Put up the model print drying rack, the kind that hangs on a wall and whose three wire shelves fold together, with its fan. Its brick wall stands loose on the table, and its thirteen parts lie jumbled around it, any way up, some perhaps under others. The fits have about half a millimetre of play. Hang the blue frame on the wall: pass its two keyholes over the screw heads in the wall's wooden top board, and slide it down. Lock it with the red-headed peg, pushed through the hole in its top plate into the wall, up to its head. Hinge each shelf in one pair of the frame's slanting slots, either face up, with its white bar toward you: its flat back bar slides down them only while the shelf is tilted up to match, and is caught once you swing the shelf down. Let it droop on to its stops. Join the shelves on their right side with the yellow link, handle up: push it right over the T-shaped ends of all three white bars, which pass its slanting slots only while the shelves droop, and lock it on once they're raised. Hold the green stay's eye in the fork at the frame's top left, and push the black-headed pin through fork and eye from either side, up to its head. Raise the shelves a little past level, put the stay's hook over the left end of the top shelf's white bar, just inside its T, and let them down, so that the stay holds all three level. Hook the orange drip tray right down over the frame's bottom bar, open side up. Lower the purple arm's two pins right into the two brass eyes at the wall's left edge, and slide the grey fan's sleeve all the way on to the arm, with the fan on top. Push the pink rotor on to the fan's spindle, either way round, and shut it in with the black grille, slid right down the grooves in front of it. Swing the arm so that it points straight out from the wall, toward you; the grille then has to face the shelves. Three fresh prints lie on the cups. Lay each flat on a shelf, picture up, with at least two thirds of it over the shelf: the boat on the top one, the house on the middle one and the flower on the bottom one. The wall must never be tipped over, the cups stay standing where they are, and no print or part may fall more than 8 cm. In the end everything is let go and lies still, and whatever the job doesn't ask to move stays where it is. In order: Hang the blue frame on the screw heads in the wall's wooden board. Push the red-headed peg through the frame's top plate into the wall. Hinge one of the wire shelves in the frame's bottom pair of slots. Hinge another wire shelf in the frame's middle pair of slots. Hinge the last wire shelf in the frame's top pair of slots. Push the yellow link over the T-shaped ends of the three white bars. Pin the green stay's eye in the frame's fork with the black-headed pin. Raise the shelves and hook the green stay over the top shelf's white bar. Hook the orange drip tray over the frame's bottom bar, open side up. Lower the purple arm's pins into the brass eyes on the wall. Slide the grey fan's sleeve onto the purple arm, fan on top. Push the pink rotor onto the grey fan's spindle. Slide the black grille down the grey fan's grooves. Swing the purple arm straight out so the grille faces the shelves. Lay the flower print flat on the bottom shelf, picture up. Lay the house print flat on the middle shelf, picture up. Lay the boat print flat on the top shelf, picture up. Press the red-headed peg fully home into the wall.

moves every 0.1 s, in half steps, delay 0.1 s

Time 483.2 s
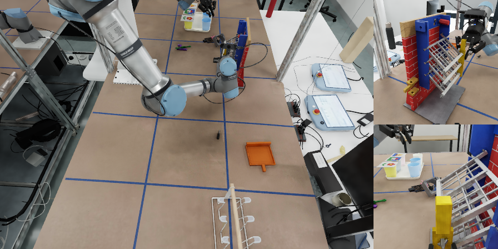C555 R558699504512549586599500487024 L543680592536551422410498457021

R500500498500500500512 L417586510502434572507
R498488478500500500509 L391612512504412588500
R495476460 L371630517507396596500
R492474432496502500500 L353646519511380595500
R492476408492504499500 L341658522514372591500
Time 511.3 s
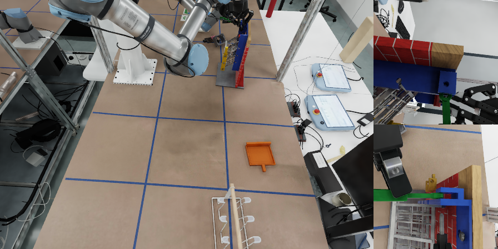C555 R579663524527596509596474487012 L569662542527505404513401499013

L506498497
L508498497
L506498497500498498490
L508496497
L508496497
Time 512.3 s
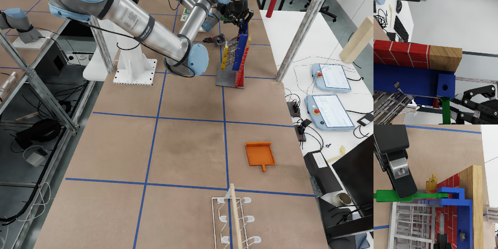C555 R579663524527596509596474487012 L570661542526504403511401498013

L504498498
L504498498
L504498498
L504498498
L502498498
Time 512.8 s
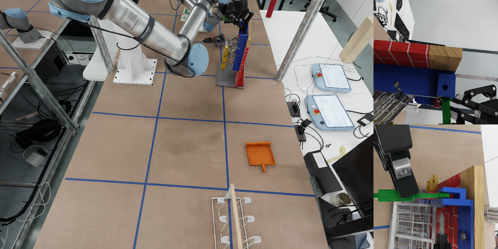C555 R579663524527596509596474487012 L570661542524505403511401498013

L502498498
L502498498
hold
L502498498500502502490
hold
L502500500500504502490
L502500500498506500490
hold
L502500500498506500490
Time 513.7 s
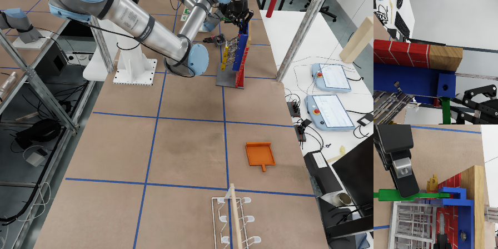C555 R579663524527596509596474487012 L571661542522505403511401498013

hold
L500500500498506500490
L500500500
L500500502498506500490
hold
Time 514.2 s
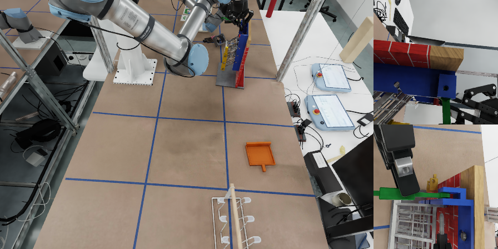C555 R579663524527596509596474487012 L571662542520504402511401498013

hold
hold
hold
hold
hold
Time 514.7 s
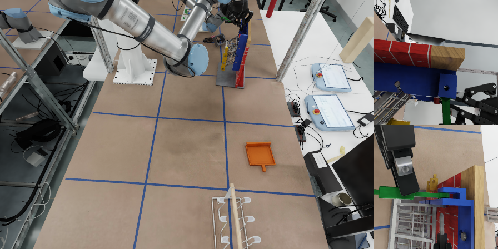C555 R579663524527596509596474487012 L571662542518503402511401499013

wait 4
R502500502502502500490 L502500500
R502500504 L504500500
R505500506504504500490 L506500499
R505500506 L506500499
R507500505504504500490 L508502499
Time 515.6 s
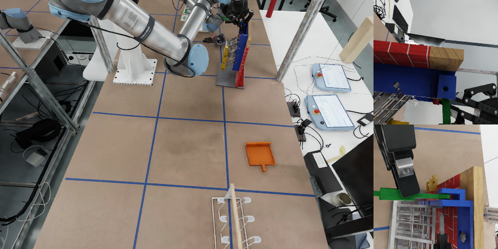C555 R579663524528596510596474486012 L571662542518503402511401499013

R506500503 L508502499
R506500503504504500490 L508502499
R508500503 L508502499
R508500503504504498490 L508502499
R508500503 L506500499
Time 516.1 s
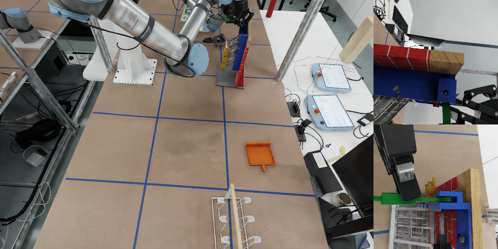C555 R580663525528595511595474484012 L572662542518503402511401499013

R506500503504504500490
R506500501
R504500500
hold
hold
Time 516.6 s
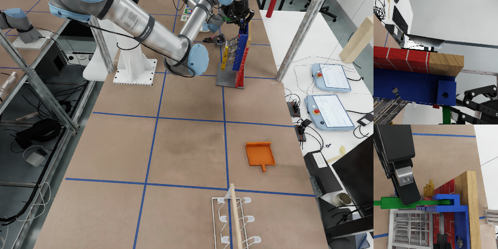C555 R581663526528595512595474482012 L573662542518503402511401499013

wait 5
R500500502 L498502500
R502500502 L498502500
R502500504 L498502500
R503500506 L498502500
R501498508
R501498512
R501498512
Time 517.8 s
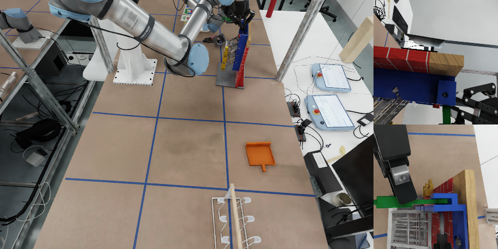C555 R581663525528595512595474482012 L573662542518503402511401499013

R499498512
R499498512
R498498514
R497500512
R497498512
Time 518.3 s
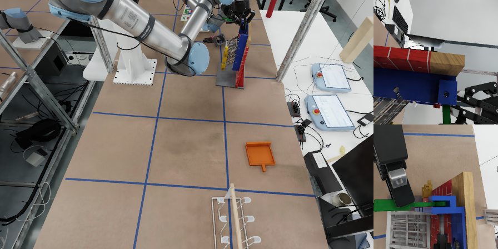C555 R582663526528595512595474481012 L573662542518503402511401499013

R500500500
hold
R498500498
R498500496
R497498494
R498498496
R500498496
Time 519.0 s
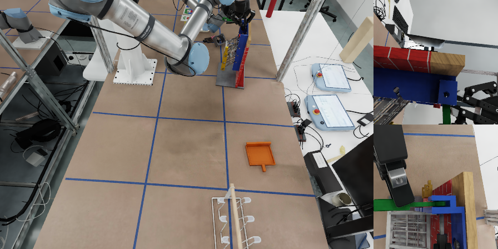C555 R582663526528595512595474482012 L573662542518503402511401499013

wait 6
R498500500
R496500500
R496500500
R494500501
R494500501
R494500501
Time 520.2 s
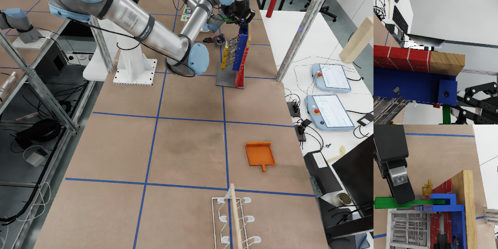C555 R582663525528595512595474482012 L573662542518503402511401499013

R494500503
R496500502
R496502502
R496502502
R498502502
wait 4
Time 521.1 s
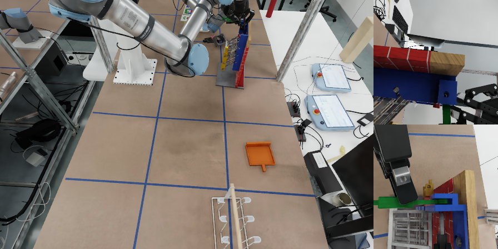C555 R581663525528595512595474482012 L573662542518503402511401499013

R500500502
R500500504
R500500504
R501500506
R501498508
R501496508
R501496510
R501496510
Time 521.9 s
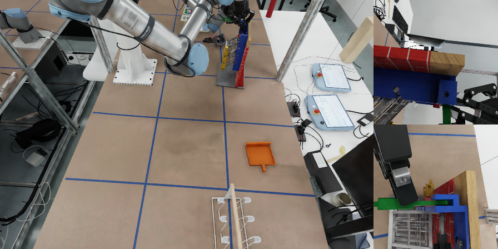C555 R581663526528595512595474482012 L573662542518503402511401499013

R501496508
R501496510
R503496510
R503496508
R501496510
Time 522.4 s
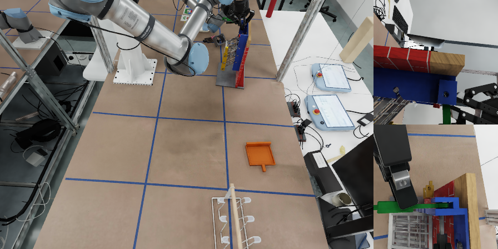C555 R581663527528595512595474482012 L573662542518503402511401499013

R501496510
R500500500
R500500500
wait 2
R500500500
R500500502
hold
R500500504
R501500506
R501500506
R501500508
R501498510504498500490
R501498510
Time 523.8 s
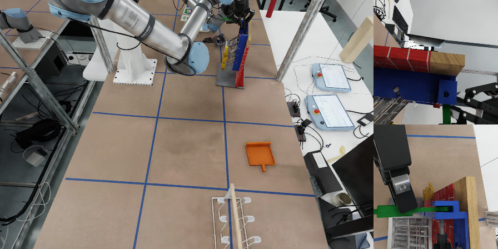C555 R582663528528595512595474482012 L573662542518503402511401499013

R501498510508498499490
R501498508506498499490
R501498506
R503498506502502500490
R503496506502506500490
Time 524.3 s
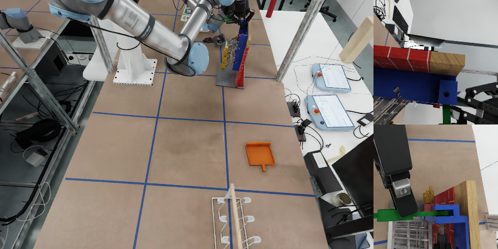C555 R582663529529595515595474482012 L573662542518503402511401499013

R503496506502508498490
R503496508500508498490
R503496510
R503496508500500500490
R503496508
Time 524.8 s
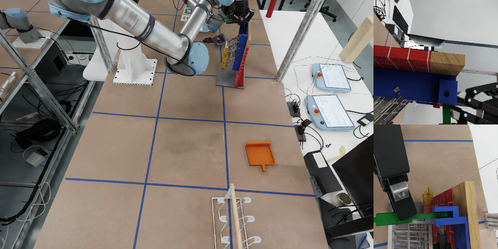C555 R582663530530594515594474479012 L573662542518503402511401499013

R503496508500494500490
R501496508502490500490
R501494508502492500490
R501494510504494500490 L500500500500500502490
R503494508504498500490
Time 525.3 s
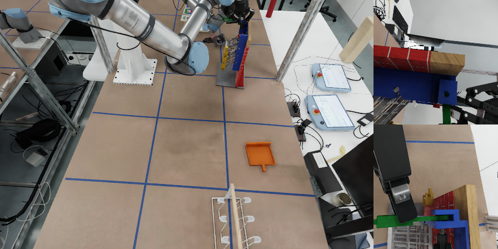C555 R582663531529594515595474481012 L573662542518503402511401499013

R503496508502504500490 L500500500
R505496507498508500490 L498500500
R505498506496510500490 L498502502502498500490
R505496507494508499490
R503496510496504498490
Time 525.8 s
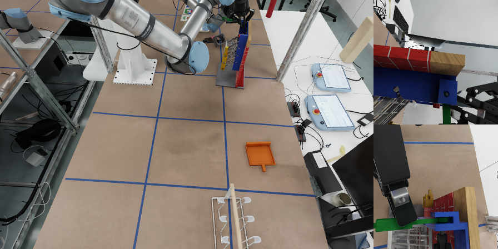C555 R582663531529594515594474480012 L573662542518504402512401498013

R500500500500500500490 L500500500
R500500500
R498500498
hold
hold
